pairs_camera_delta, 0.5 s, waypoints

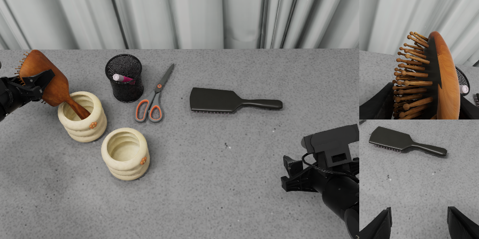R 233 74 706, -18 -26 95, 97 -22 12, 54. L -312 -95 824, 42 -55 72, 87 3 -49, 44. Camera 861, -1 -48 -88

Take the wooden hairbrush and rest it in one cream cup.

R: grip=+1 | L: position x=+5 y=+13 z=+15 rotation rx=-2.3 ry=+6.9 rz=+0.4 grip=-44
